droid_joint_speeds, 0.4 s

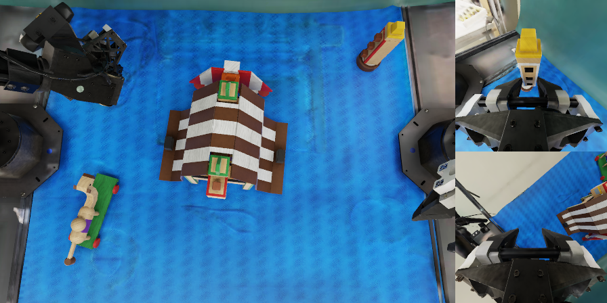R joints 41 -41 38 1 66 -12, -153 -286 235, -29 34 -90, 64 77 8, 59. L joints 13 4 46 48 80 -152, 192 314 89, 62 55 -56, 71 -70 10, 31. Camera -138 9 678, 20 0 -98, 1 -100 0

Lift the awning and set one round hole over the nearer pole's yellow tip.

[-0.01, 0.03, -0.01, 0.01, -0.01, -0.01, 0.04, 0.01, 0.11, 0.01, 0.01, -0.07, -0.08, 1.00]
